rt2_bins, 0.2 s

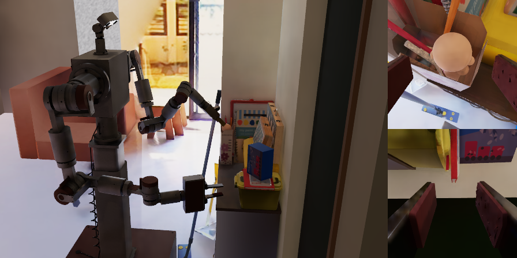R 567 -260 140, 93 37 0, -1 0 100, 34. L 541 313 252, 61 30 -73, 43 -90 -1, 70. Camera 617 -1711 945, -10 93 -34, 99 11 0

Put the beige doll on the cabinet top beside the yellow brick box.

0 128 128 128 128 128 128 151 132 130 122 126 128 130 44
